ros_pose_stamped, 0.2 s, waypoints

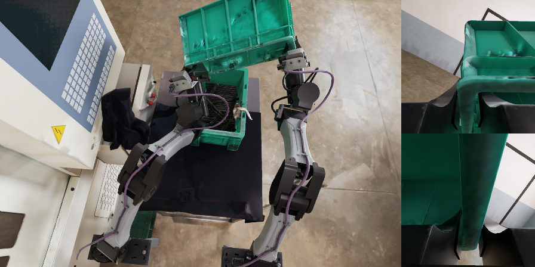R 651 -278 366, 85 22 48, -3 -88 47, 20. L 600 28 319, 80 28 53, -1 -88 47, 19. Camera 78 -36 906, 40 2 -92, 9 -100 1
right_pose: {position: {x: 0.6512, y: -0.2785, z: 0.3657}, orientation: {x: 0.470, y: 0.203, z: 0.849, w: 0.128}}
right_gripper: {position: 0.0196}
left_pose: {position: {x: 0.6000, y: 0.0279, z: 0.3186}, orientation: {x: 0.435, y: 0.217, z: 0.867, w: 0.114}}
left_gripper: {position: 0.0193}

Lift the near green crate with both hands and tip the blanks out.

right_pose: {position: {x: 0.6492, y: -0.2735, z: 0.3728}, orientation: {x: 0.465, y: 0.203, z: 0.853, w: 0.124}}
right_gripper: {position: 0.0000}
left_pose: {position: {x: 0.6027, y: 0.0227, z: 0.3145}, orientation: {x: 0.444, y: 0.201, z: 0.865, w: 0.121}}
left_gripper: {position: 0.0000}
